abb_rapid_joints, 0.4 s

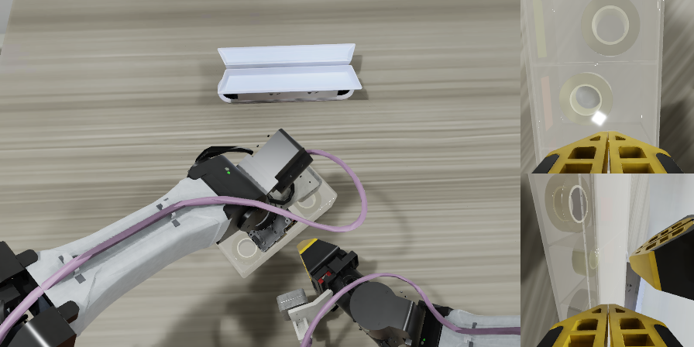R joints 67 91 13 54 26 -79, 200 -26 77, 73 58 -36, 28 23 93, 0. L joints -48 101 70 -42 1 5, 252 28 85, 18 -23 -96, -80 -61 -1, 0. Camera 39 51 766, 39 -2 -92, -4 -100 0
T_ROB_R: MoveAbsJ [67.1,91.1,13.5,53.7,26.5,-78.9], vmax, fine, tool0;
T_ROB_R: g_MoveTo 0.0;
T_ROB_L: MoveAbsJ [-47.9,100.6,69.8,-42.4,1.2,4.9], vmax, fine, tool0;
T_ROB_L: g_MoveTo 0.0;

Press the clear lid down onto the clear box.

T_ROB_R: MoveAbsJ [64.0,59.0,14.4,12.4,23.9,-77.0], vmax, fine, tool0;
T_ROB_R: g_MoveTo 79.9;
T_ROB_L: MoveAbsJ [-47.0,105.3,71.0,-38.5,1.8,5.9], vmax, fine, tool0;
